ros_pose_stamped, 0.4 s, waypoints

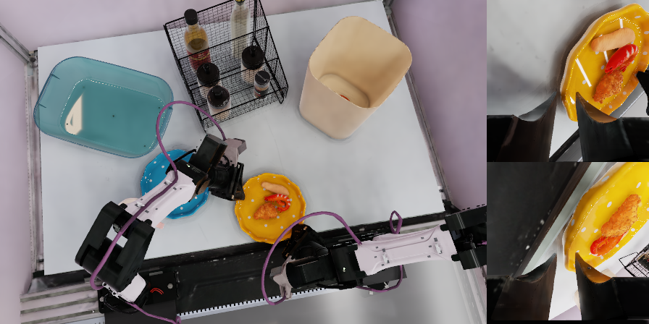R 83 -136 24, 42 35 -84, 63 55 55, 23. L 209 4 26, -3 -59 -81, -48 -70 53, 23. Camera 25 17 1046, 26 -4 -97, -17 -99 -1
right_pose: {position: {x: 0.0828, y: -0.1360, z: 0.0239}, orientation: {x: 0.400, y: 0.871, z: 0.258, w: 0.121}}
right_gripper: {position: 0.0231}
left_pose: {position: {x: 0.2094, y: 0.0041, z: 0.0263}, orientation: {x: 0.920, y: -0.241, z: 0.062, w: 0.303}}
left_gripper: {position: 0.0234}

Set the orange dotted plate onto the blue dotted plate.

right_pose: {position: {x: 0.0809, y: -0.1355, z: 0.0230}, orientation: {x: 0.397, y: 0.874, z: 0.255, w: 0.118}}
right_gripper: {position: 0.0227}
left_pose: {position: {x: 0.2108, y: 0.0034, z: 0.0259}, orientation: {x: 0.920, y: -0.241, z: 0.065, w: 0.303}}
left_gripper: {position: 0.0231}
